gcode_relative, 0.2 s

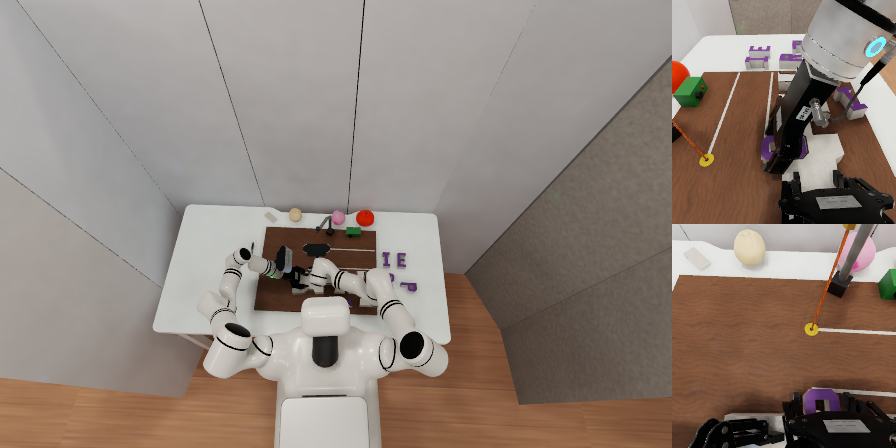R 405 49 41, 39 4 -92, 5 -100 -3, 57. L 347 106 57, 3 -66 -75, -100 -4 -1, 44. Camera -140 -18 1452, 48 0 -88, 3 -100 1

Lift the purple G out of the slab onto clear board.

T1 G91 G1 X1.5 Y1.1 Z-5.7 A0.0 B0.0 C0.0 S58.3
T2 G91 G1 X0.0 Y0.0 Z-0.5 A0.0 B0.0 C0.0 S43.9
